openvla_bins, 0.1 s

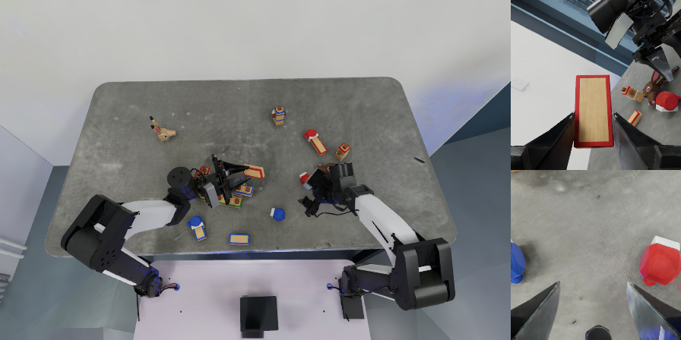R 166 83 926, -49 9 87, 61 -67 41, 55. L -25 8 809, 95 -28 12, 17 81 56, 31. Camera 918, 0 -48 -88

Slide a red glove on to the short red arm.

131 123 132 127 134 135 162 128 128 128 128 128 128 0
